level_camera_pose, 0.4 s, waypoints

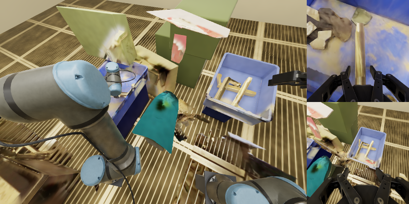R 414 331 232, 9 87 48, 98 0 -18, 87. L -356 739 506, -26 96 6, 11 -3 99, 66. Camera 767, -7 87 49, 100 9 0
R604583308509587548598500482087 L411685377474596506511497599066

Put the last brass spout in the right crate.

L410687377475597506512497599066
